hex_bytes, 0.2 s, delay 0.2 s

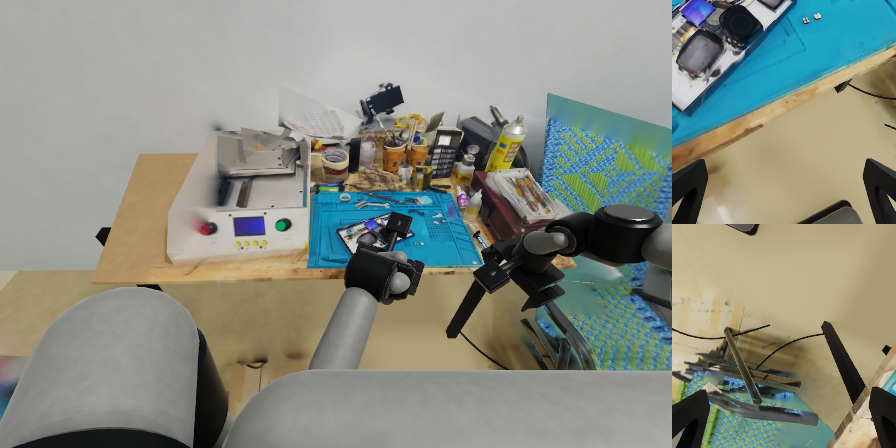R 342 521 332, -1 100 -1, -41 0 91, 89. L 117 537 399, 29 74 61, 90 0 -43, 89. Base. Camera 652, 0 71 70, 100 0 0

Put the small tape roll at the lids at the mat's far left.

80080080080080080002B8008008008008008000338867FD813
